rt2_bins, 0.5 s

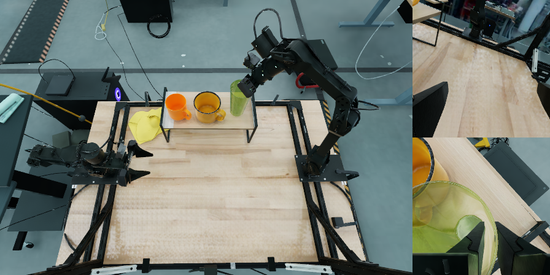R 263 -144 297, 26 40 -88, 76 -65 -7, 9. L -18 231 188, -4 -98 -17, -94 -2 35, 80. Camera -255 19 914, 43 -1 -90, -1 -100 0

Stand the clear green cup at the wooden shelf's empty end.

0 128 128 124 127 128 128 120 128 128 128 128 128 128 0
